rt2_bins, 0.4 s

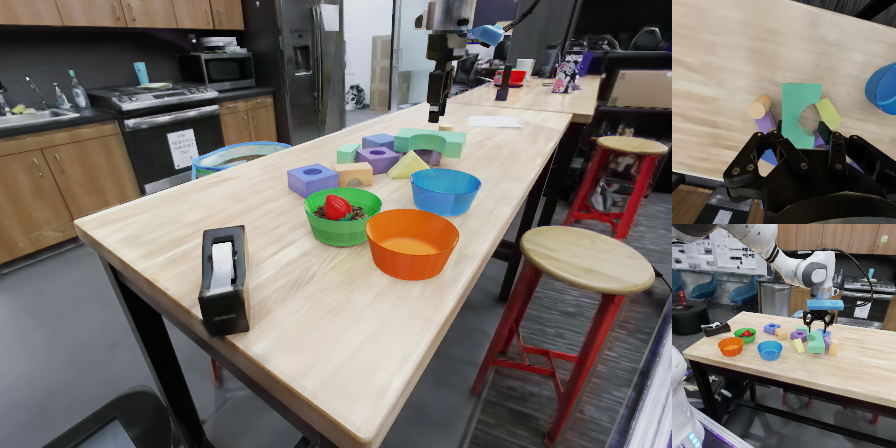R 562 -255 113, 1 -3 -100, -37 93 -3, 66. Camera 153 425 266, 65 -58 -49, -68 -74 -1

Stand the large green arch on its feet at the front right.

0 129 127 127 128 128 128 66
